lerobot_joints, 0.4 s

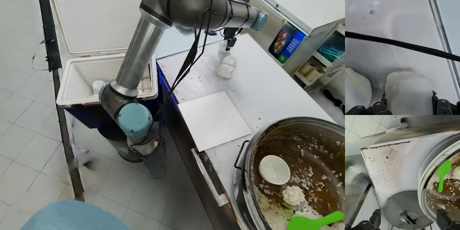R joints 46 -126 109 -96 -71 -41, 378 -370 684, 48 -2 -88, 1 100 -2, 88. L joints 118 -49 73 -114 -90 35, 591 761 313, 0 -1 -100, 13 99 -1, 60. Camera 62 2 1009, 12 47 -88, 97 -24 0
{"right_j1.pos": 45.9, "right_j2.pos": -125.8, "right_j3.pos": 109.3, "right_j4.pos": -95.6, "right_j5.pos": -71.3, "right_j6.pos": -40.6, "right_grip.pos": 100, "left_j1.pos": 117.7, "left_j2.pos": -48.7, "left_j3.pos": 73.4, "left_j4.pos": -114.2, "left_j5.pos": -90.1, "left_j6.pos": 35.2, "left_grip.pos": 69}

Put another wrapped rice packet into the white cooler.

{"right_j1.pos": 45.9, "right_j2.pos": -125.8, "right_j3.pos": 109.3, "right_j4.pos": -95.6, "right_j5.pos": -71.3, "right_j6.pos": -40.6, "right_grip.pos": 100, "left_j1.pos": 117.7, "left_j2.pos": -49.9, "left_j3.pos": 72.1, "left_j4.pos": -111.9, "left_j5.pos": -90.1, "left_j6.pos": 35.2, "left_grip.pos": 23}
